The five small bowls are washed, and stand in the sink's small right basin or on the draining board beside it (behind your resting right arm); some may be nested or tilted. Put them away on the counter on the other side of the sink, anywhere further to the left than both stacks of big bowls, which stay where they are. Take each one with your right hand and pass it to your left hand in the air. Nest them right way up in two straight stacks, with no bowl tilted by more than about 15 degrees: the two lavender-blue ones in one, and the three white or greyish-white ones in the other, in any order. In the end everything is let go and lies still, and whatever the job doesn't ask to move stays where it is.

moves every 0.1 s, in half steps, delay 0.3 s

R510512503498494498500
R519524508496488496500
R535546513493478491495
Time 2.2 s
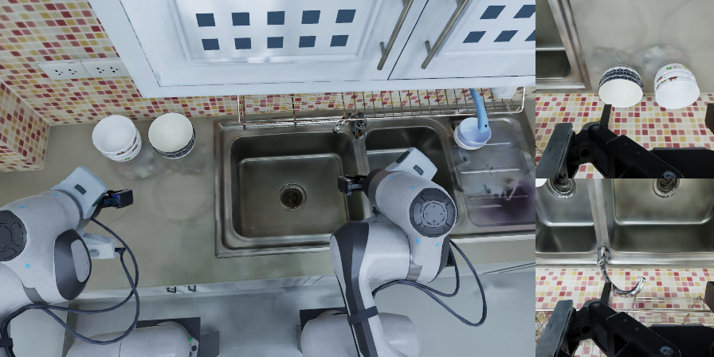C570 R551708327497587550400501492088e551667176 L401709316499589546400502494088e425666168

R548562520489472487495
R556572527489466485492
R556576531487464485500
R556576531487464485493
R556574531487464485500
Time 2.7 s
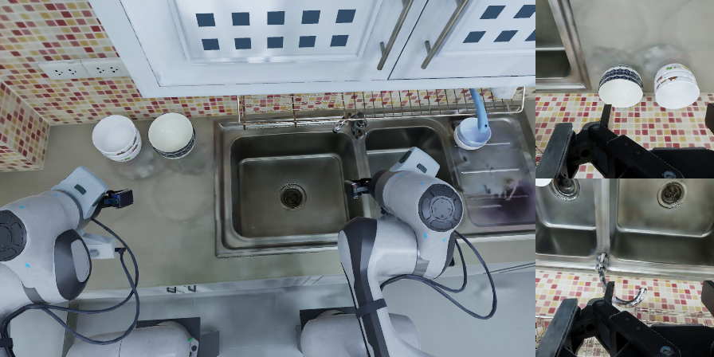C570 R556715327496589546402505482083e553665178 L401709316499589546400502494088e425666168

R558570531487462483493
R560568531487462483500
R561564533487464483494
R563564536487464483500
R565564536487464483494
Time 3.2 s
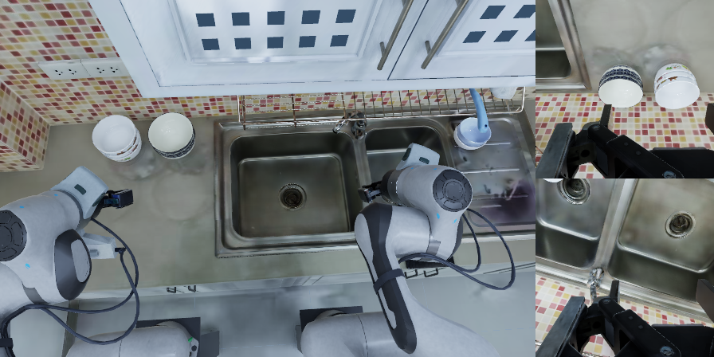C570 R566730330494593537409510459074e558656189 L401709316499589546400502494088e425666168

R565566536488464481500
R567566536488464481493
R567566536486464481500
R569568536486462481493
R569568538486462481500
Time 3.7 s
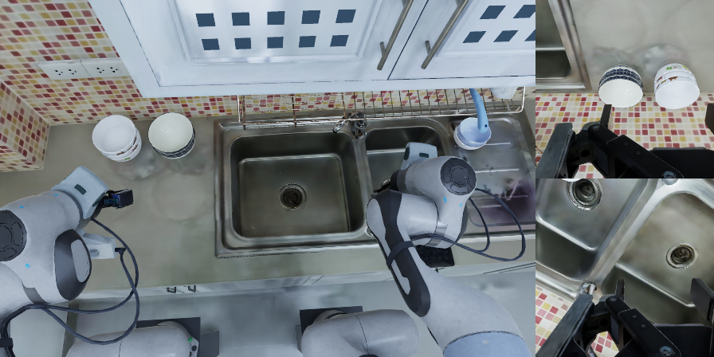C570 R576744333494596528422514439066e562649203 L401709316499589546400502494088e425666168

R571568538486462481493
R571570536486464479500
R571570536486464479494
R571570536486464481500
R569570536486464481494
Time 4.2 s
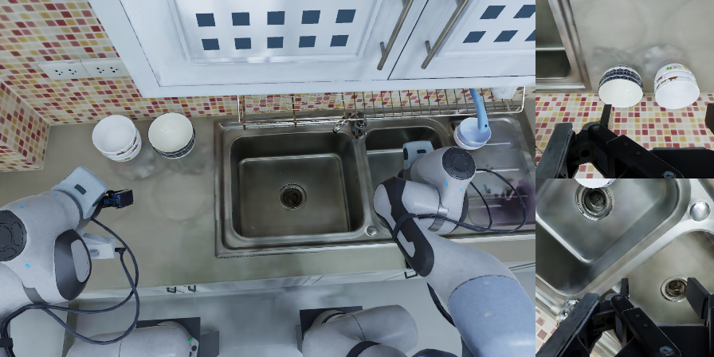C570 R587758337497598519440514421057e564644221 L401709316499589546400502494088e425666168

R569570538487464483500
R569570538488464481493
R573572538486464479500
R575574539484466479493
R577574537484466477500
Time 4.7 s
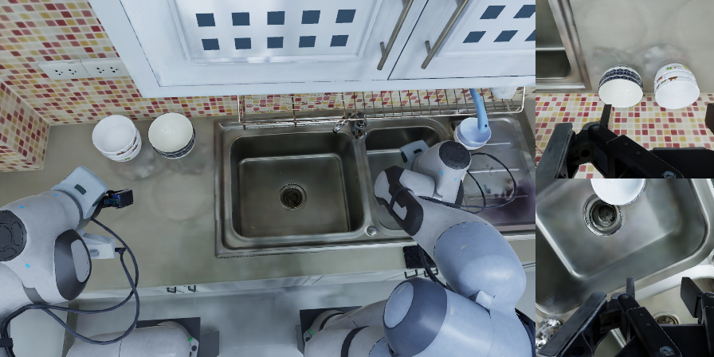C570 R597772341502599512461512409049e560642243 L401709316499589546400502494088e425666168

R575578537484464477495
R573580534484464479500
R572582532485466483500
R572578532487466485500
R569578534487468487500
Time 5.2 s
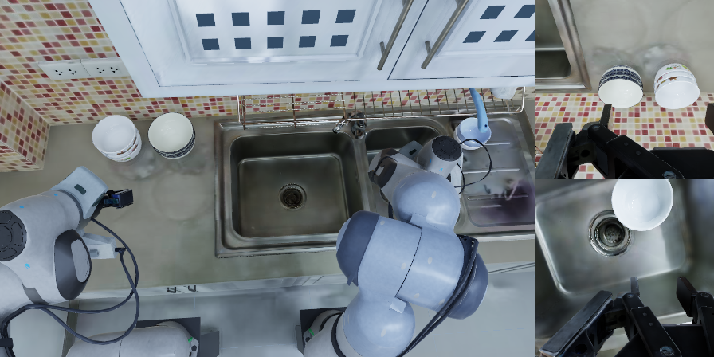C570 R609785346512599505485507401041e548647270 L401709316499589546400502494088e425666168

R565578536489468487500
R561578537489468489500
R555578537491472489500
R547572534491478491500
R541562532493482493500
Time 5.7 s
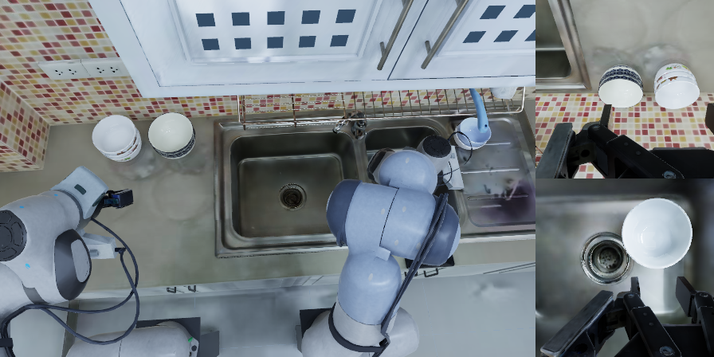C570 R620800349521598499507498400041e547659288 L401709316499589546400502494088e425666168

R535550531495484494500
R530538529496486496500
R526528524498488496500
R520522520498492498500
R517518517498492498500
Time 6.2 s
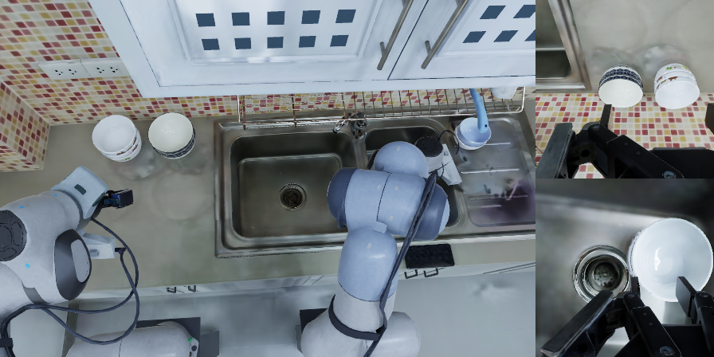C570 R627812352527596496519490402041e549669299 L401709316499589546400502494088e425666168

R515518517500494500500
R515518517500494500500
R517518515500494500500
R517514513
R513510513
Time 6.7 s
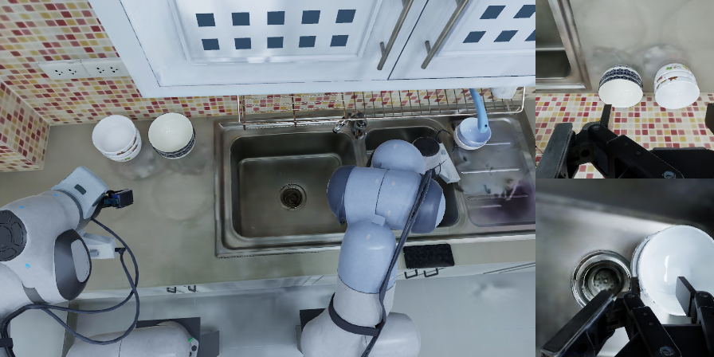C570 R629817354528596495523488403041e550674302 L401709316499589546400502494088e425666168

R511504513
R509502511
R507500511
R507500509
R507500509
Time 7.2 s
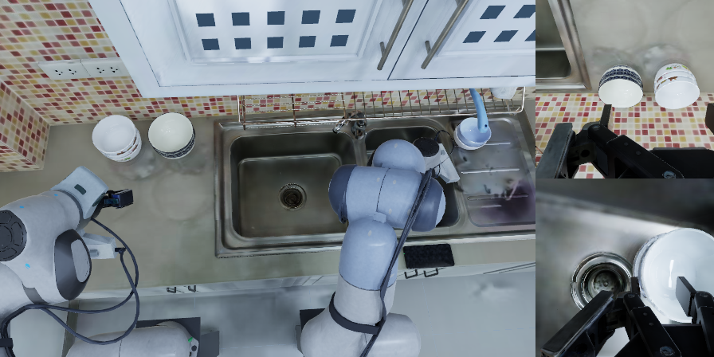C570 R630819355528596495524488404041e552676304 L401709316499589546400502494088e425666168

R508500505
R504500502
hold
hold
hold
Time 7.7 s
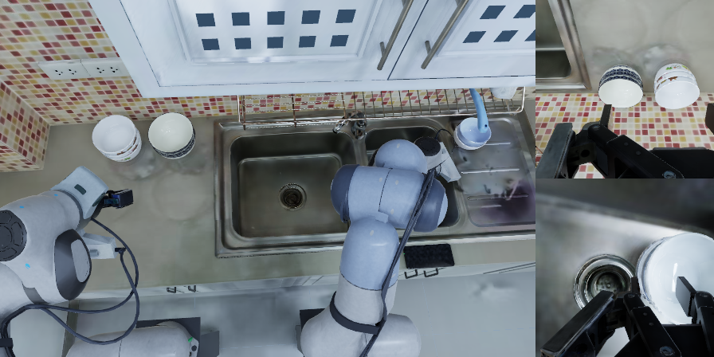C570 R631819356528596496525489404041e552676304 L401709316499589546400502494088e425666168

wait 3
R502508502498500498500
R506518504
R508532505496500496500
R507544507
R508550505
R508552505
R508546503
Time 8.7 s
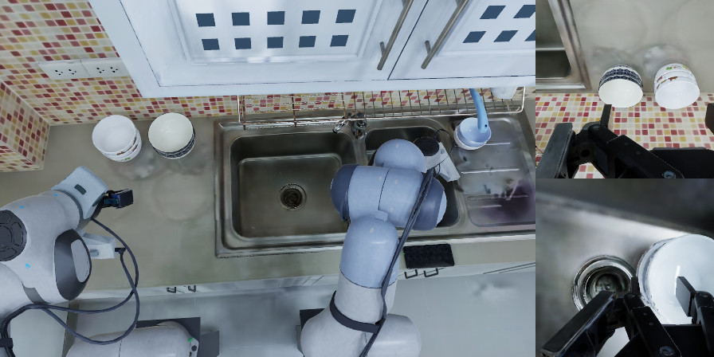C570 R631821356529596495526487404041e553678305 L401709316499589546400502494088e425666168

R506536503
R504524502502506500500
R502516502502506500500
R500508502502506500500
R500502502502506500500
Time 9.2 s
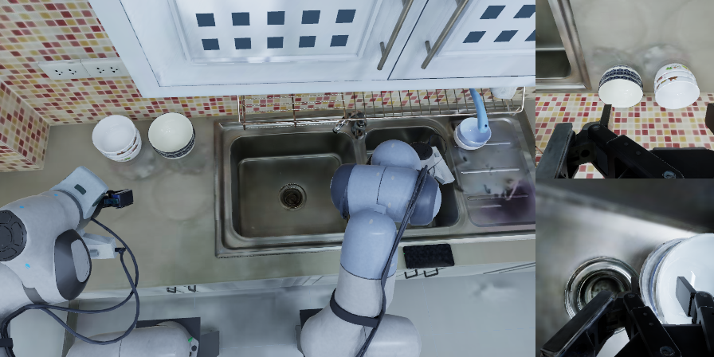C570 R632830356530595494528485405041e554684308 L401709316499589546400502494088e425666168

R500500502502506500460
R500500502502506500460
R500500502502506500461
R500500502502506500477
R500500500502506500491
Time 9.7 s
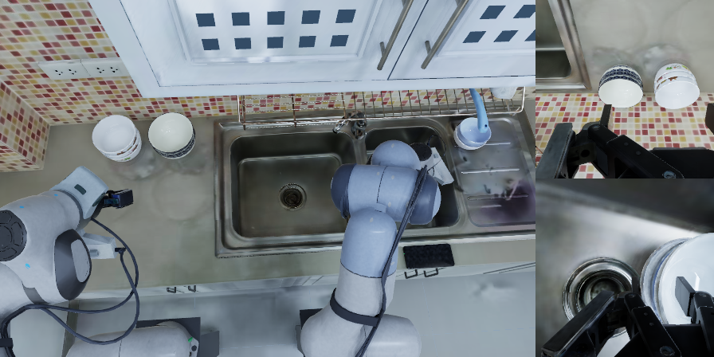C570 R632831356530595494528485405031e555686309 L401709316499589546400502494088e425666168

R498500500502504500491
R498500500500502500491
hold
hold
hold
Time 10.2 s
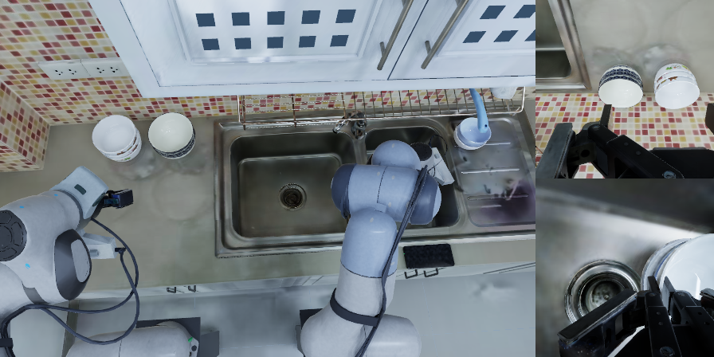C570 R632831356530595494525486404009e555686309 L401709316499589546400502494088e425666168

hold
R496484496
R495468494
R489438493502502502491
R483410490504504502491
R477392484506506503492
R464382477506510503492
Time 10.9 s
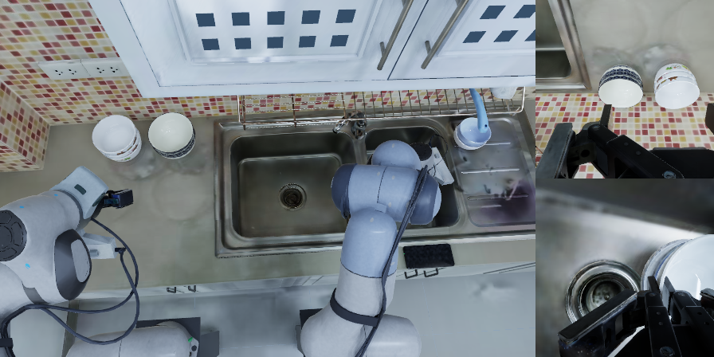C570 R632830357530595494525486404009e554685309 L401709316499589546400502494088e425666168

R450382470508514505492
R443386467508516505492
R435394460506518504492
R430398456503522506492
R428404454503524506492
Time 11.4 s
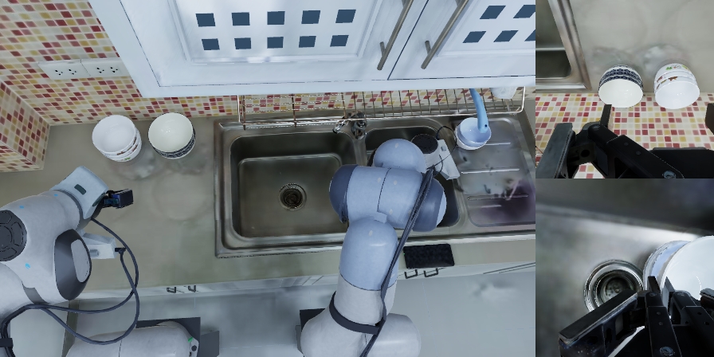C570 R630815359530595498519492402008e551674303 L401709316499589546400502494088e425666168

R426410448503526506492
R425414443503526506492
R425420437501526508492
R421428433501528508492
R416434429501530510492
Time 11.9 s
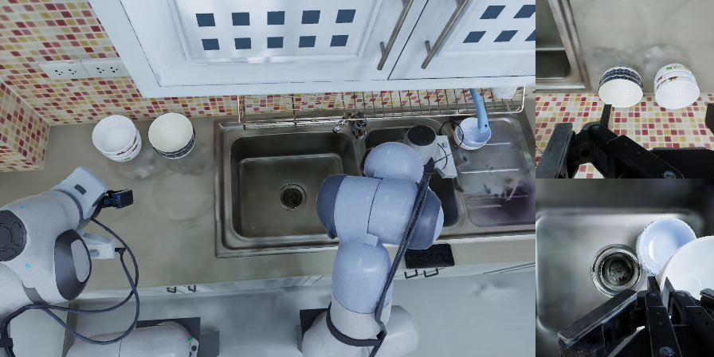C570 R619799356530595497504495400008e542662292 L401709316499589546400502494088e425666168

R414442426503532510492
R406452428503534512492 L508506501498502500494
R400462427503534514492 L516514503496502500494
R398468431503534516492 L524520504494504497495
R391478434500536518492 L545536510488506497495
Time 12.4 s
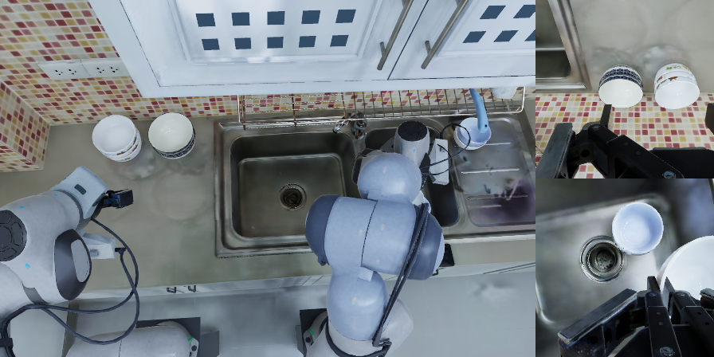C570 R608786347530595491484496401008e537652278 L401709316499589546400502494088e425665168

R387488440500538520492 L565548514484508495495
R382496446500538520492 L579558517483508492489
R380500452500538522492e630484413 L583562519481508490494
R377500455500540522492 L582562521481508490489
R379500458500540522492 L581562521481508492494
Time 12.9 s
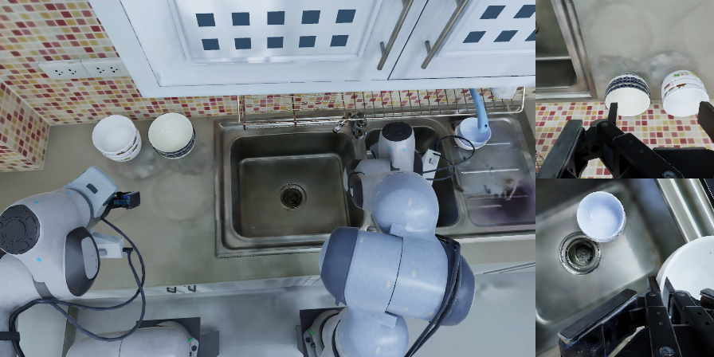C570 R593780337527595485460497408008e543644262 L406714316501591542400502498077e424664170

R381500462498540520492 L580562523481508492489
R381500464496538518492e543500470 L580562523481508492494
R382498466495540516492 L580560525481506492489
R379498465493542515492 L582558525481506490495
R380498468493542515492 L582556527481506490490
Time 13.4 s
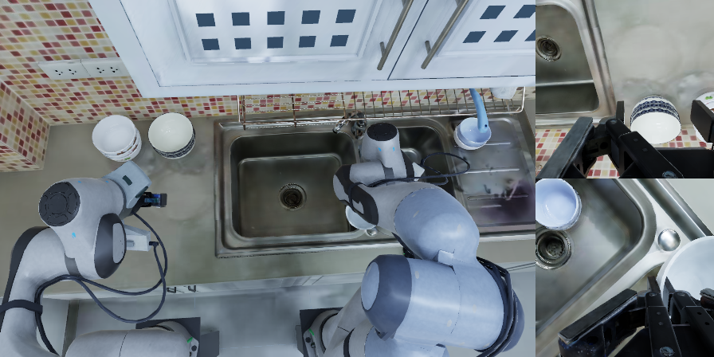C570 R575780332517596480437495422008e556642253 L420726318507595530400506504063e420657178

R380498470492542517492 L582554527481508492495
R378496471490544517492 L582554527481508492489
R378494473490544517492 L584556529481506492494
R378494475491542515492 L584556529479506492489
R379492478491542513492 L584556529479506492495
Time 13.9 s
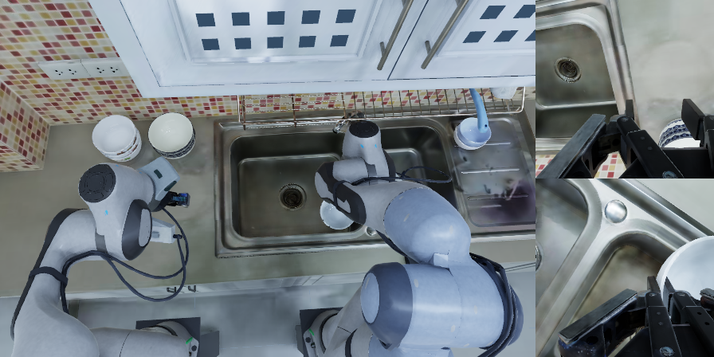C570 R557779329508596475419492442008e555642252 L434738320513597518401511509050e417649191

R381490480489542513492 L586554531479508492489
R383490480489544513492 L587554534479508492494
R385490484489544513492 L589550538476508494493
R387490486489542511492 L589548542476510494500
R389490488489542511492 L591544544474510494500
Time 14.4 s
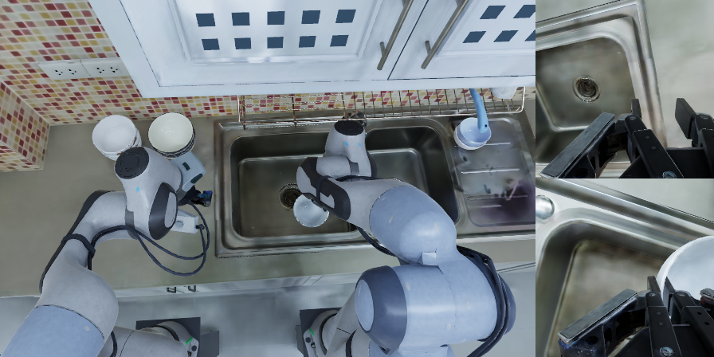C570 R537779327496596472406487468008e553642253 L448749322518598505402517513036e417642209

R394492491489540509492 L589540542472510494500
R420494495491530507492 L568528532476508494500
R430494498493526507492 L560526529480508494500
R436494499495524508492 L550522522484508495500
R438494499495522508492 L547518516484508495500
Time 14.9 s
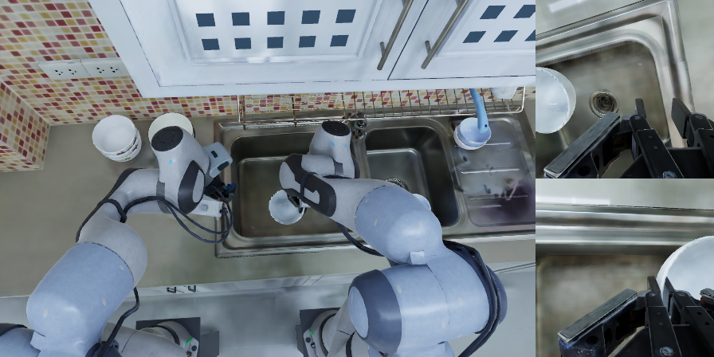C570 R518777325484594470402482495008e550642253 L462757328520598491404521516032e421640229

R442496499497520508492 L543514512486508495500
R450496500497516508492 L537510509488506495500
R456498500497512506492 L531510509492506495500
R460498501497512506492 L526510504492504495500
R460498501497510506492 L524510502494504496500
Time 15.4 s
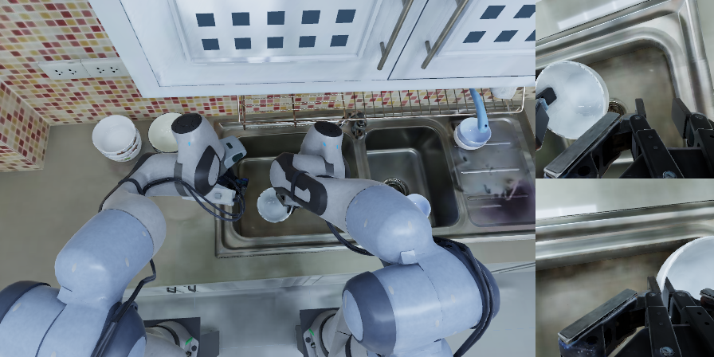C570 R510777325479593470402481509008e548642254 L470762331520596482404524517032e425641242

R460498501499510508492 L524510502494504496500
R460498501499510508492 L524510502494504496500
R464498501499510508492 L524508502494504496500
R470498499499506506492 L520504502494504496500
R474498500499504506492 L516502503496504496500
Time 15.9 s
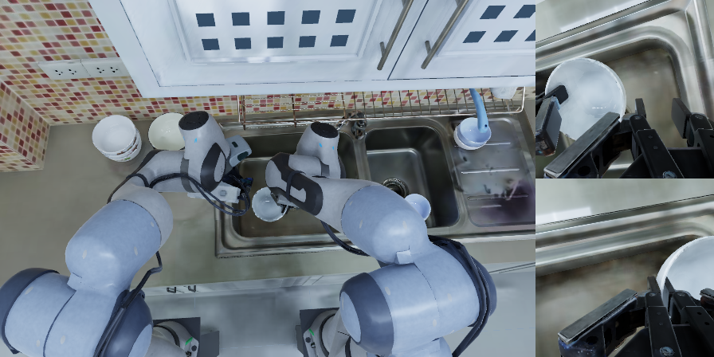C570 R506776325477593470403481515008e547642254 L472765332520596479405524517032e427642246

R476500498499504506492 L514498501496502496500
R478500498499504506492 L512496501496502496500
R478500498499502506492 L512496501496502496500
R478500498499502506492 L510498501
R482500498 L506500501
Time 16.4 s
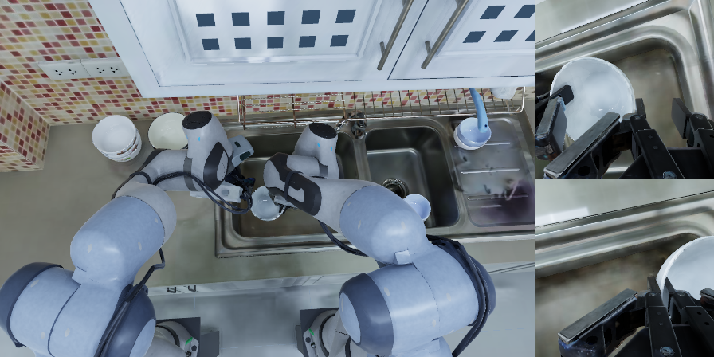C570 R504776325476593471403480517008e547642254 L474766332521595478405525517032e427643248

R490500499
hold
hold
hold
hold
